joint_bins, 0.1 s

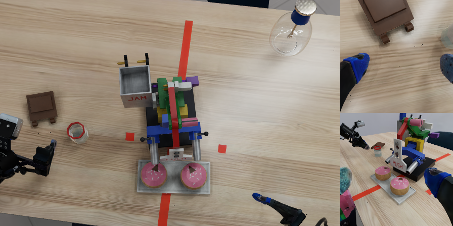R joints -21 60 -52 76 20 5 74, 128 -142 159, 59 81 3, 81 -59 -1, 90. L joints 6 -54 32 64 -54 -16 -5, 257 306 32, 69 -20 -70, -20 -98 8, 89. Camera 60 -25 895, 32 4 -95, 12 -99 0

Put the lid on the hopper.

128 128 128 128 128 128 128 254 118 128 127 129 120 133 152 250
